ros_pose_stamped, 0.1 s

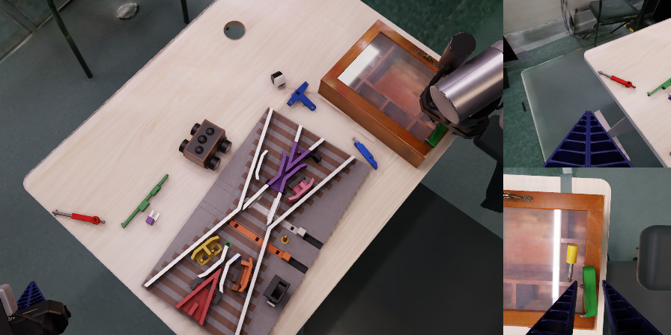R 362 -586 78, 13 -29 -95, -91 -41 0, 36. L 444 209 115, 81 -14 -57, -17 -99 0, 2. Camera 169 -56 1024, 29 -16 -94, -48 -88 0
right_pose: {position: {x: 0.3615, y: -0.5858, z: 0.0779}, orientation: {x: 0.829, y: -0.535, z: 0.135, w: 0.090}}
right_gripper: {position: 0.0356}
left_pose: {position: {x: 0.4439, y: 0.2087, z: 0.1154}, orientation: {x: 0.883, y: -0.073, z: 0.461, w: 0.039}}
left_gripper: {position: 0.0017}

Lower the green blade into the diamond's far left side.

right_pose: {position: {x: 0.3611, y: -0.5868, z: 0.0767}, orientation: {x: 0.829, y: -0.534, z: 0.137, w: 0.094}}
right_gripper: {position: 0.0000}
left_pose: {position: {x: 0.4441, y: 0.2086, z: 0.1157}, orientation: {x: 0.883, y: -0.074, z: 0.461, w: 0.039}}
left_gripper: {position: 0.0013}
